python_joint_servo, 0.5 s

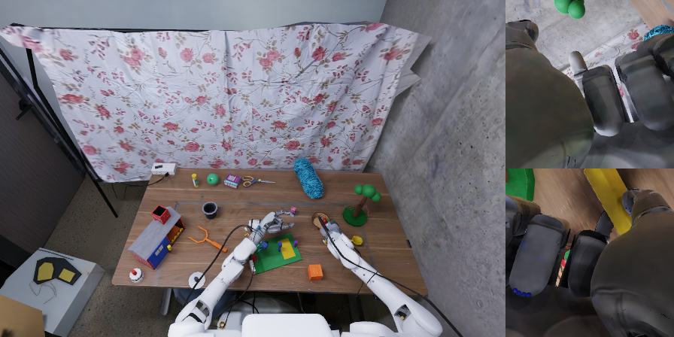R joints -44 -61 -34 -115 -66 -10 53, 514 -346 37, -5 -57 -82, -100 1 5, 15, tips -54 -156 227, -53 -178 227, -26 -142 131, -7 -150 124, 12 -154 121. L joints 41 16 40 -74 -15 -22 -5, 543 -126 185, -10 -99 1, 97 -10 -22, 39, tips -55 141 228, -56 190 228, -20 146 129, -1 149 124, 18 153 119. Camera -65 66 1251, 66 -1 -75, 0 -100 0
right.servo_j([-0.776, -1.058, -0.593, -2.000, -1.147, -0.173, 0.932])
right.gripper.move(0.015)
right.move_thumb(-0.054, -0.156, 0.227)
right.move_index(-0.053, -0.178, 0.227)
right.move_middle(-0.026, -0.142, 0.131)
right.move_ring(-0.007, -0.150, 0.124)
right.move_little(0.012, -0.154, 0.121)
left.servo_j([0.708, 0.272, 0.705, -1.290, -0.254, -0.381, -0.095])
left.gripper.move(0.039)
left.move_thumb(-0.055, 0.141, 0.228)
left.move_index(-0.056, 0.190, 0.228)
left.move_middle(-0.020, 0.146, 0.129)
left.move_ring(-0.001, 0.149, 0.124)
left.move_little(0.018, 0.153, 0.119)

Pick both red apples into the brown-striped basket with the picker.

right.servo_j([-0.777, -1.026, -0.633, -1.959, -1.203, -0.183, 0.916])
right.gripper.move(0.000)
right.move_index(-0.052, -0.177, 0.227)
left.gripper.move(0.041)
left.move_index(-0.056, 0.189, 0.228)
